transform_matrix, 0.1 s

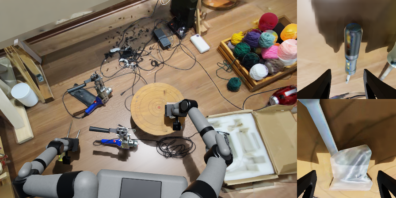R 535 -166 175, 27 0 -96, -5 100 -1, 73. L 352 422 42, 35 -2 -94, 4 100 0, 40. Camera 61 -25 1324, 43 1 -90, 6 -100 1
right matrix: -0.962 -0.052 0.267 0.535 -0.053 0.999 0.003 -0.166 -0.267 -0.012 -0.964 0.175; gripper: 0.073
left matrix: -0.937 0.038 0.347 0.352 0.034 0.999 -0.017 0.422 -0.348 -0.004 -0.938 0.042; gripper: 0.040

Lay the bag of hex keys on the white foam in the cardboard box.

right matrix: -0.959 -0.046 0.278 0.540 -0.046 0.999 0.006 -0.164 -0.278 -0.007 -0.961 0.164; gripper: 0.072
left matrix: -0.943 0.034 0.332 0.331 0.036 0.999 -0.003 0.428 -0.332 0.009 -0.943 0.085
